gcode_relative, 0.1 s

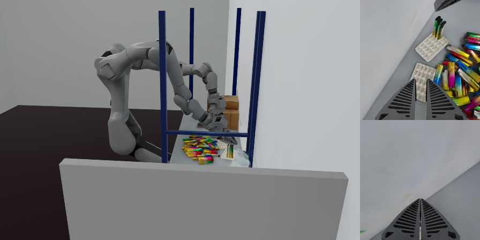R 666 -156 108, 72 20 -67, -34 -74 -59, 0. L 603 52 90, 26 -26 -93, -86 -50 -10, 25. Camera 527 -1767 824, -9 93 -34, 99 10 0

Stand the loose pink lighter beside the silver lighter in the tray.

T2 G91 G1 X-11.0 Y9.7 Z-3.1 A3.5 B0.8 C-1.8 S26.5
